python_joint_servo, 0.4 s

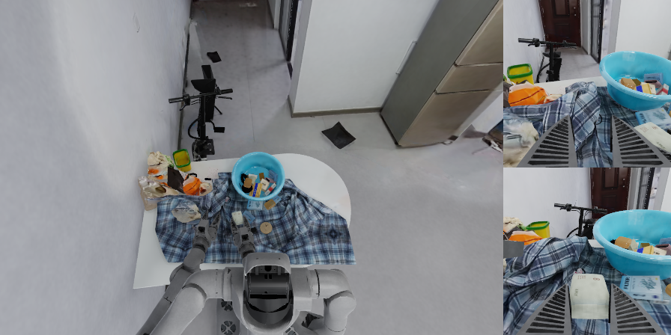R joints -79 -4 -50 -121 -6 -25 -34, 403 122 110, 90 24 -37, 24 -97 -3, 55. L joints 114 37 -20 -153 -41 23 18, 405 251 173, 89 -13 -44, -14 -99 0, 54. Camera -160 44 1444, 56 0 -83, 0 -100 0
right.servo_j([-1.387, -0.074, -0.873, -2.106, -0.108, -0.429, -0.593])
right.gripper.move(0.055)
left.servo_j([1.998, 0.644, -0.342, -2.667, -0.711, 0.393, 0.311])
left.gripper.move(0.054)

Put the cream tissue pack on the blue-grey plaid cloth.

right.servo_j([-1.381, -0.050, -0.889, -1.799, -0.121, -0.168, -0.676])
right.gripper.move(0.052)
left.gripper.move(0.055)
